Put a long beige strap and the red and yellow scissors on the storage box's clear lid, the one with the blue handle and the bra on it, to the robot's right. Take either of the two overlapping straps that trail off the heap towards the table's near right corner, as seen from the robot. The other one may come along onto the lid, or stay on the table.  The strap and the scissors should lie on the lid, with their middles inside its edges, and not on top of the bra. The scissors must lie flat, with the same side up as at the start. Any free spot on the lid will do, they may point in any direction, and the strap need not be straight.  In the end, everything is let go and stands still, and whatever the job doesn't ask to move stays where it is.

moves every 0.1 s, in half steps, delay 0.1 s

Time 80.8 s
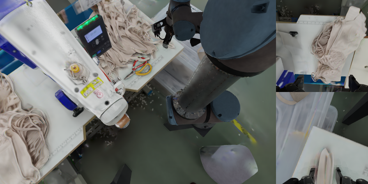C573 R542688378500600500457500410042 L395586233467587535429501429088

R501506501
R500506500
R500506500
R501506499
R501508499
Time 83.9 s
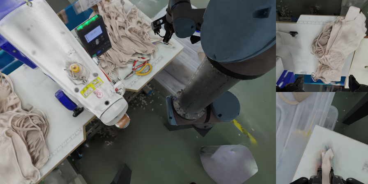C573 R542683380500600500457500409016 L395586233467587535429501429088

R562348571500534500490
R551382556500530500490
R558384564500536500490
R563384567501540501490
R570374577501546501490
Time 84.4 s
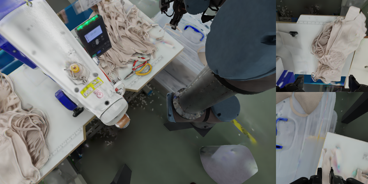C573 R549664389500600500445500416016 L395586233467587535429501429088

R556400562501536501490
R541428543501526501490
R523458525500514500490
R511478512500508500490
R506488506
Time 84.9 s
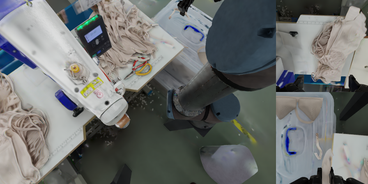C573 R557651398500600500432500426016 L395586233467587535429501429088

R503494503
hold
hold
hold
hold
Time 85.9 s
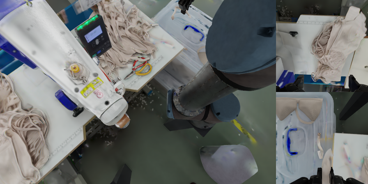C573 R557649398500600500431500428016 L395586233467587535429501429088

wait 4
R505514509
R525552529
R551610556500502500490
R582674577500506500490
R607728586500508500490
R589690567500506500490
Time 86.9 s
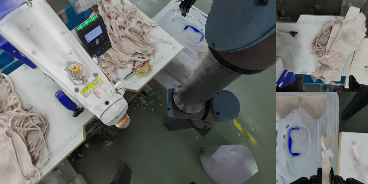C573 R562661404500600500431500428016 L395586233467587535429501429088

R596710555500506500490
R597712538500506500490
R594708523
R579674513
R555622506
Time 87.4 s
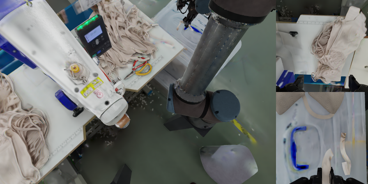C573 R577692412500600500429500430016 L395586233467587535429501429088

R534574501
R518540499
R510518499
R506508500
R503504500
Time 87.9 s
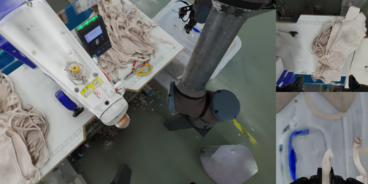C573 R582704413500600500428500430016 L395586233467587535429501429088

hold
hold
hold
hold
hold
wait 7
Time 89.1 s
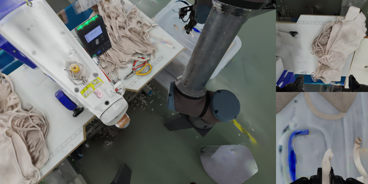C573 R582705413500600500428500431016 L395586233467587535429501429088

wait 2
R507508493
R513516488
R517524481
R520530475
R522534474
R523536472
R522534474
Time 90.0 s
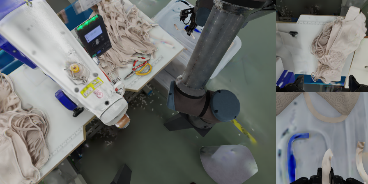C573 R584707411500600501428501431016 L395586233467587535429501429088

R520530475
R518528478
R513520482497502500530
R509516486497502500530
R504510490497502500530
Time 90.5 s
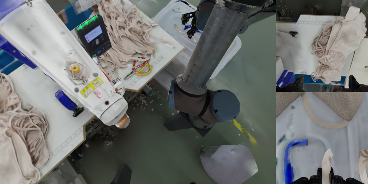C573 R587711408500600501428501431016 L395586233467587535429501429088

R502508493499500501530
R500506494499500501529
R500506494499500501512
R499504496
R499504496
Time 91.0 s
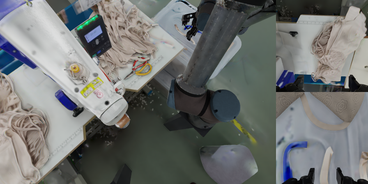C573 R588712407500600500428500431046 L395586233467587535429501429088

hold
hold
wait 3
R494476497
R490454493
R482454484
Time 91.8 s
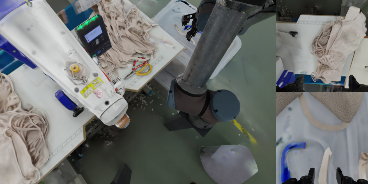C573 R587712407500600499428499431046 L395586233467587535429501429088

R475460480
R470474474
R468484472
R470490474
R471494475
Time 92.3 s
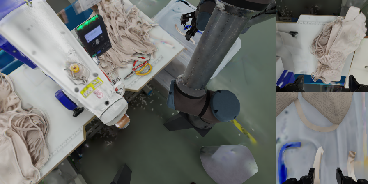C573 R583707403500600499428499431046 L395586233467587535429501429088

R474498478
R475500480
R478502482
R479502484
R482502487
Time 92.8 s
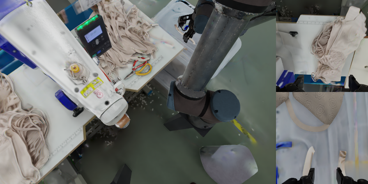C573 R580707400500600499428499431046 L395586233467587535429501429088

R483502488
R485502490
R486502491
R490500493
R492500494
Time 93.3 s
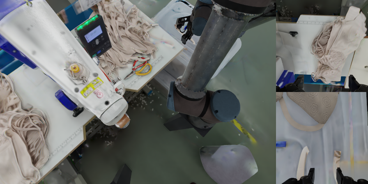C573 R578708397500600499428499431046 L395586233467587535429501429088

R493502496
R493504496
R493504496
R493504496
R493506496
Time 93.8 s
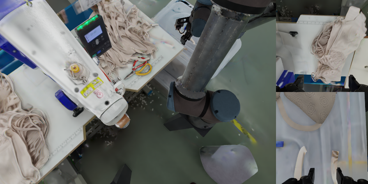C573 R577708397500600500428500431046 L395586233467587535429501429088

R494506497
R494506497
R494506497
R494506497
R494506497
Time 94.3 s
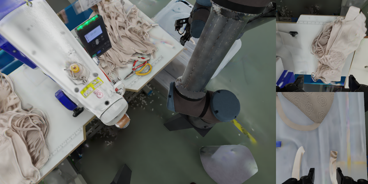C573 R576709396500600500428500431046 L395586233467587535429501429088

R494506497
R494506497
R494506497
R494504497
R496502498
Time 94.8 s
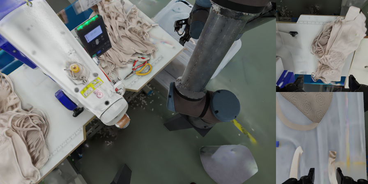C573 R575710395500600500428500431046 L395586233467587535429501429088

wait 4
R500502500
R500504497
R500506497
R500506497
R500506497
R500506497
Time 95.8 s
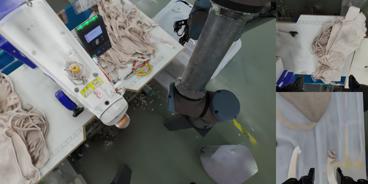C573 R575711395500600500428500431046 L395586233467587535429501429088

R502506496
R500508497
R501508499
R501508499
R501508499
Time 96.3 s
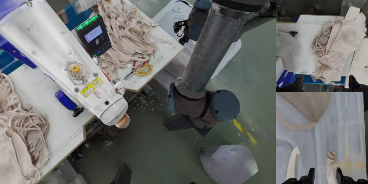C573 R575712395500600500428500431046 L395586233467587535429501429088

R501508499
R501508499
R503508500
R503506500
R501506501
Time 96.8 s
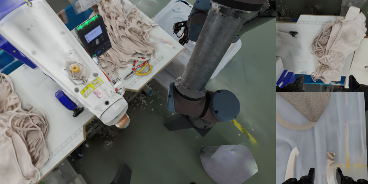C573 R575713395500600500428500431046 L395586233467587535429501429088

R501506501
R501506501
R501506501
R501506501
R501506501
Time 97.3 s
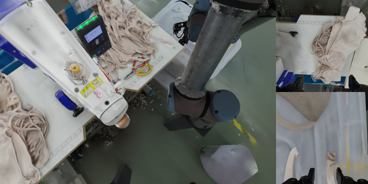C573 R575714394500600500428500431046 L395586233467587535429501429088

R501508501
R501508501
R501508501
R501506501
R500500500
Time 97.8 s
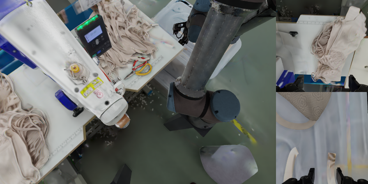C573 R575715395500600500428500431046 L395586233467587535429501429088

hold
R500498500
R500496500
R501494501
R501492501
R503490503
R503490506
R503492506501500499491
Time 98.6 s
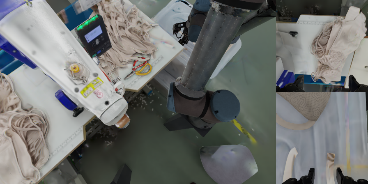C573 R575715394500600499428499431046 L395586233467587535429501429088

R503492503501500499491
R503494503501500499485
R503494503501500499485
R504496502500500500482
R504498499500500500488
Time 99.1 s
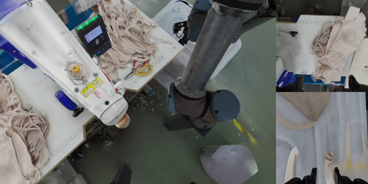C573 R575714395500600500428500431035 L395586233467587535429501429088

R504500499500500500484
R503500497500500500487
R503500497500500500479
R503500497500500500483
R501502499500500500478
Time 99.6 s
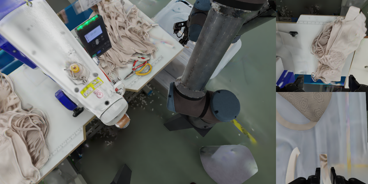C573 R575713395500600500428500431018 L395586233467587535429501429088

R501502499500500500482
R501502499500500500486
R500502497500500500486
R503464506500500500486
R505426514
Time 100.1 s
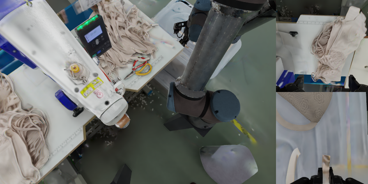C573 R575713395500600500428500431014 L395586233467587535429501429088

R505388526
R505362534
R500350538
R496344540
R490342542
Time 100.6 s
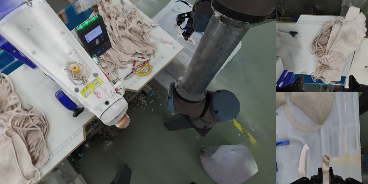C573 R576698398500600500428500431014 L395586233467587535429501429088

R488342542
R489378532
R491416522
R495450513
R496472507
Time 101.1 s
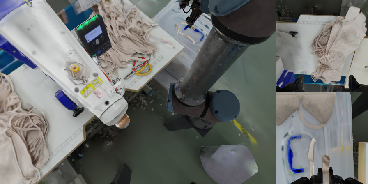C573 R575678403500600500428500431014 L395586233467587535429501429088

R498486504
R498490504
R498494504
R499498501
hold
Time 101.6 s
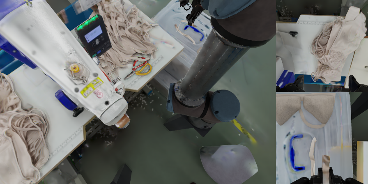C573 R575676404500600500428500431014 L395586233467587535429501429088

hold
hold
hold
hold
hold
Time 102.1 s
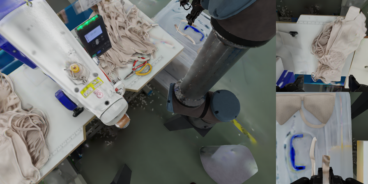C573 R575676404500600500428500431014 L395586233467587535429501429088

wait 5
R499512501
R497524503
R497534506
R494542506
R493544507
R493546507
R493544507
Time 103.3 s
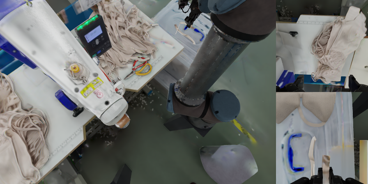C573 R574681404500600500428500431014 L395586233467587535429501429088

R497546503
R499546499
R503546494
R504548493
R507548493
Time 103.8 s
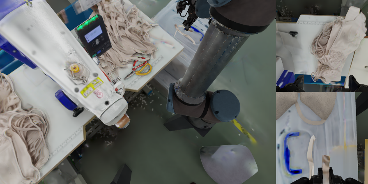C573 R574688405500600500428500431014 L395586233467587535429501429088

R509548492
R509544492
R510544490
R513542488
R514542486
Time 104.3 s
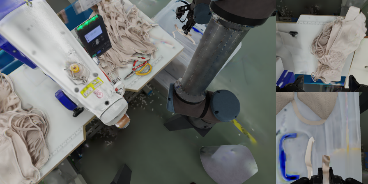C573 R575695403500600500428500431014 L395586233467587535429501429088

R516542485
R517542483
R517544483
R516542485
R515542483
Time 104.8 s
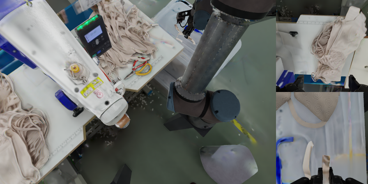C573 R577702401500600500428500431014 L395586233467587535429501429088

R516540482
R516542482
R517542481
R517540483
R517536483
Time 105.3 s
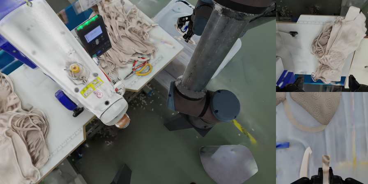C573 R580708398500600500428500431013 L395586233467587535429501429088

R517532483
R513522488500500500532
R509514492500500500532
R506508494500500500532
R504504499500500500532
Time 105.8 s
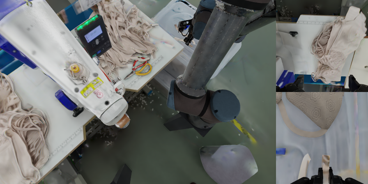C573 R582712396500600500428500431015 L395586233467587535429501429088

R503502500500500500530
R501500501500500500513
hold
hold
hold
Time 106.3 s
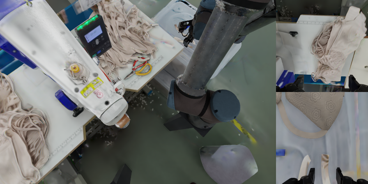C573 R582713396500600500428500431045 L395586233467587535429501429088

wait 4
R499456499
R497414494
R492376486500490500500
R485352476500478500500
R476344460500464500500
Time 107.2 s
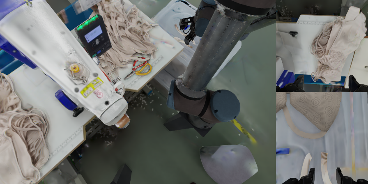C573 R582702395500600500429500430045 L395586233467587535429501429088

R469342447500452500500
R463342438500446500500
R459344431500442500500
R459346428500440500500
R458346427500440500500
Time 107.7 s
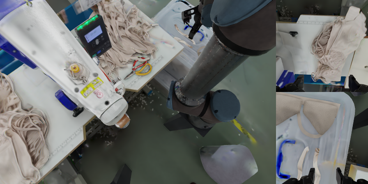C573 R577678387500600500449500414045 L395586233467587535429501429088

R458346427500438500500
R458344427500438500500
R469382444500454500500
R478420460500468500500
R486456477500482500500
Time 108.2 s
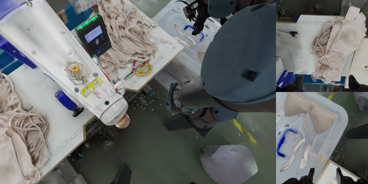C573 R571657377500600500476500403045 L395586233467587535429501429088

R495478489500490500500
R497490494
R499496499
hold
hold
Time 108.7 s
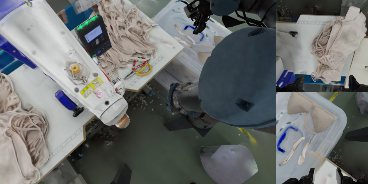C573 R570654376500600500481500402045 L395586233467587535429501429088

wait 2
R489506500500498500500
R459518498500488500500
R411538491500470500500
R358560475500452500500
R307582454500434500500
